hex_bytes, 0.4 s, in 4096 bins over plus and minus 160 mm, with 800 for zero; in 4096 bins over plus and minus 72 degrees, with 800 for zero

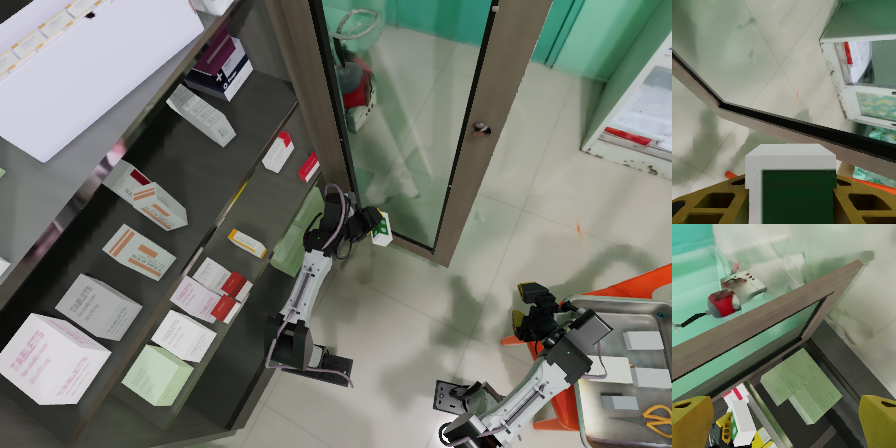R 327 1043 202, -23 62 75, -7 76 -65, 74. L -22 1054 441, 65 63 44, 58 -78 26, 30. Camera 1273, -12 92 38, 99 13 0

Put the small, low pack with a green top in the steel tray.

4815CB93289859B859348403A579E174B6976B1FFF
